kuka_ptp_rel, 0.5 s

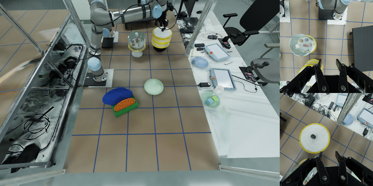R joints 106 -67 63 -102 -87 -15, 661 -26 366, 23 14 -96, 51 -86 0, 54. L joints -88 -82 -84 -104 90 -181, 427 253 438, -1 0 -100, -5 100 0, 57. Camera 424 -1125 998, 0 49 -87, 100 -1 -1

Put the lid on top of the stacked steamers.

R: PTP_REL {A1 -0.18, A2 -0.29, A3 0.23, A4 0.07, A5 0.05, A6 -0.17}
R: GRIP(53.3)
L: GRIP(57.0)
